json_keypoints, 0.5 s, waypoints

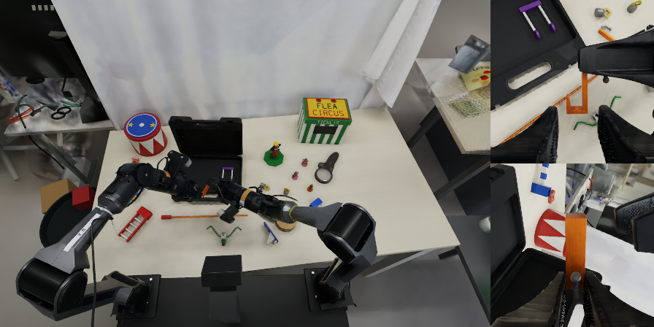R 295 57 206, 56 79 -25, -9 36 93, 13. L 262 110 235, 24 -44 -86, -55 -80 25, 32. Camera -112 -33 950, 54 -3 -84, -5 -100 0
{"right": {"points": [228.2, -37.7, 236.5, 296.5, 51.2, 190.6, 293.6, 63.2, 221.5]}, "left": {"points": [233.2, 162.9, 338.4, 247.9, 89.3, 241.2, 276.6, 130.8, 228.1]}}

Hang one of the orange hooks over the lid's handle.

{"right": {"points": [235.9, -36.1, 229.8, 308.6, 54.5, 197.9, 308.4, 59.3, 217.4]}, "left": {"points": [204.8, 221.2, 344.0, 247.6, 158.7, 247.3, 268.0, 207.0, 239.6]}}
